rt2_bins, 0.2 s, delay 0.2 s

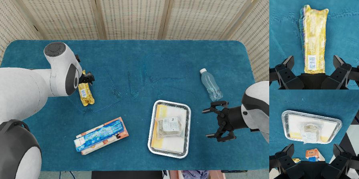R 376 -289 175, -4 57 -82, -100 -7 0, 85. L 553 266 58, 1 1 -100, 40 -91 0, 85. Camera 225 -7 880, 37 1 -93, 5 -100 1

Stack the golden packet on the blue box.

0 128 128 128 128 128 128 0 128 128 121 128 128 128 0
